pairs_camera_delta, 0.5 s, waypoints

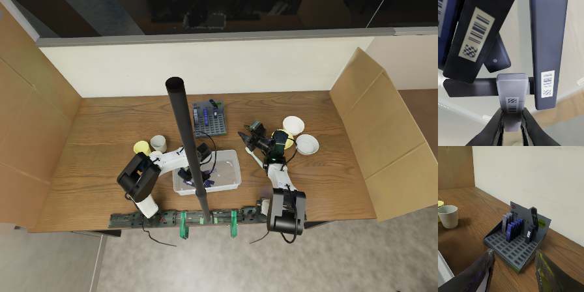R 108 -71 920, -73 -54 42, 66 -70 25, 39. L -159 142 1032, -23 40 89, -53 72 -45, 17. Camera 1007, 0 -48 -88

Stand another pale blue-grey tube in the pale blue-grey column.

R: position x=-52 y=+40 z=-16 rotation rx=+1.5 ry=-2.7 rz=-9.3 grip=+1 | L: position x=+60 y=-61 z=-92 rotation rx=-5.7 ry=+16.6 rz=-11.8 grip=-4
